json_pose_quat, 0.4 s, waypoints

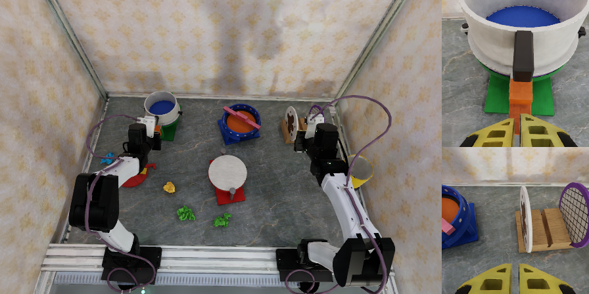R 398 -293 228, 84 3 -54, 3 -100 0, 0. L 463 276 101, 82 -5 -58, -6 -100 0, 0. Camera -108 11 995, 50 -1 -87, 1 -100 2
{"right": {"position": [0.398, -0.293, 0.228], "rotation": [0.008, -0.877, -0.014, -0.481], "gripper": 0.000}, "left": {"position": [0.463, 0.276, 0.101], "rotation": [0.016, 0.888, -0.026, 0.460], "gripper": 0.000}}

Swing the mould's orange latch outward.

{"right": {"position": [0.398, -0.292, 0.229], "rotation": [0.006, -0.874, -0.012, -0.485]}, "left": {"position": [0.449, 0.274, 0.070], "rotation": [0.016, 0.901, -0.031, 0.432]}}
